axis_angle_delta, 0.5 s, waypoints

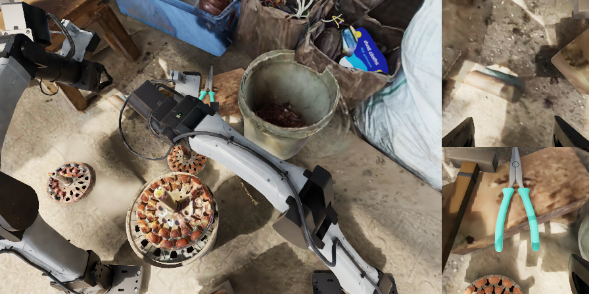R 410 96 178, 72 -5 -69, -5 -100 2, 97. L 476 345 217, 53 -17 -83, -30 -95 1, 59. Camera 52 0 723, 42 3 -91, 4 -100 -2

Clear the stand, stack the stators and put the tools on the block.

right position: -1.8 -0.7 0.3; rotation: -0.13 0.83 0.54 6.1; gripper: 9.8
left rotation: 0.59 -0.20 -0.78 0.1; gripper: 6.0
